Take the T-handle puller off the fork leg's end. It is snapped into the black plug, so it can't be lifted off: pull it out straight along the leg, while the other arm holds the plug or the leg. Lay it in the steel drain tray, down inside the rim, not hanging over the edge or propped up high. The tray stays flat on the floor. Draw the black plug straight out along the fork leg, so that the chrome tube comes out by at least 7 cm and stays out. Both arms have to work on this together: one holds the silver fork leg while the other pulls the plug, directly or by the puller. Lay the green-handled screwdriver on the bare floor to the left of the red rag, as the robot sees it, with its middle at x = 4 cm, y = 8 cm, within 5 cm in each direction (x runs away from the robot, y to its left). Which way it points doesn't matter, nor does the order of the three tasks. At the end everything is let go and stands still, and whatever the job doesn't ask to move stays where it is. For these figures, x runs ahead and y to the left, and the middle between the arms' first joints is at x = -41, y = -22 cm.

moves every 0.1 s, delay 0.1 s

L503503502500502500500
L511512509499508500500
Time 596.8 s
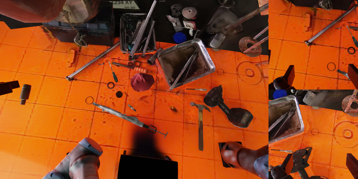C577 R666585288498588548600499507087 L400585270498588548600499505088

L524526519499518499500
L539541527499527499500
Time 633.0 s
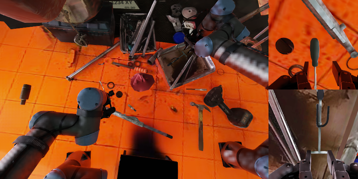C577 R592668359500600500439500579029 L456669273491598515413500452042

hold
hold
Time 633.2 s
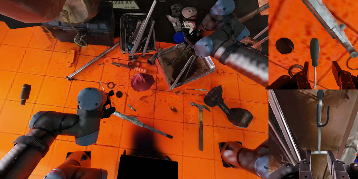C577 R592668359500600500439500579029 L456669273491598515413500451042

hold
hold
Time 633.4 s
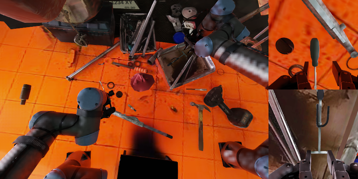C577 R592668359500600500439500579029 L456669273491598515413500451042

hold
hold
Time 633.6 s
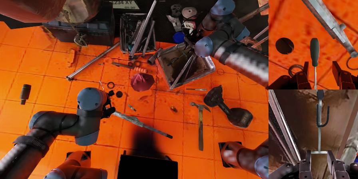C577 R592668359500600500439500579029 L456669273491598515413500451042

hold
hold
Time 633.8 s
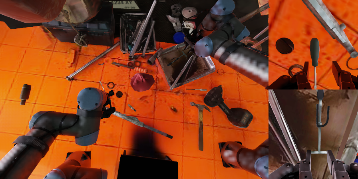C577 R592668359500600500439500579029 L456669273491598515413500451042

hold
hold
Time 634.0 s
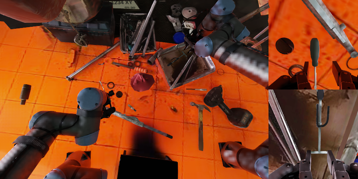C577 R592668359500600500439500579029 L456669273491598515413500451042

done
